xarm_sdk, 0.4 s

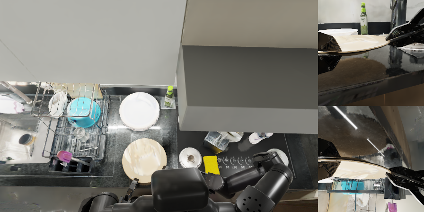R 230 3 54, 39 86 -34, 14 31 94, 6. L 165 164 55, 86 -38 -34, -31 14 -94, 6. Camera 36 54 1279, 43 -1 -90, -1 -100 1
right.set_servo_cartesian([229.8, 3.5, 53.7, 109.9, -0.2, 155.7])
right.set_gripper_position(52)
left.set_servo_cartesian([164.8, 164.0, 54.6, -110.1, 0.0, -114.0])
left.set_gripper_position(49)

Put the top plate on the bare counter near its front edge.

right.set_servo_cartesian([226.9, 3.9, 34.7, 110.0, -0.2, 155.8])
right.set_gripper_position(0)
left.set_servo_cartesian([163.2, 163.9, 35.7, -110.2, 0.0, -114.0])
left.set_gripper_position(0)
